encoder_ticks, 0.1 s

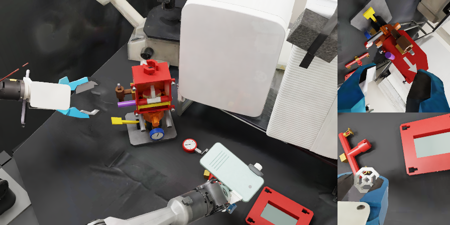R joints -20 73 -49 20 43 113, 325 -326 93, 52 1 -86, -17 -98 -11, 45. L joints 12 62 -53 -53 53 67, 339 112 229, 72 -54 -44, 68 40 62, 62. Camera -191 -482 1119, 53 34 -78, 54 -84 0
1821,2881,1495,2280,2539,3330,45,2183,2759,1444,1449,2649,2813,62

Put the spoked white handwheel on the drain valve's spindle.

1794,2852,1458,2384,2643,3226,0,2222,2786,1451,1350,2730,2871,63
